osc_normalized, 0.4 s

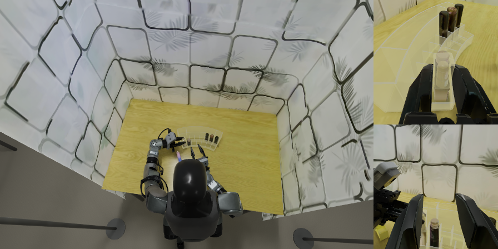R 296 -14 153, 89 36 27, 38 -93 0, 34. L 365 50 81, 30 -91 -28, -95 -31 0, 19. Camera -109 9 1177, 47 2 -88, 1 -100 -2

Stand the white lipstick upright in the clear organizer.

[0.000, 0.000, 0.000, 0.000, 0.000, 0.000, 0.15, 0.003, -0.001, -0.059, 0.000, 0.000, 0.000, 0.71]
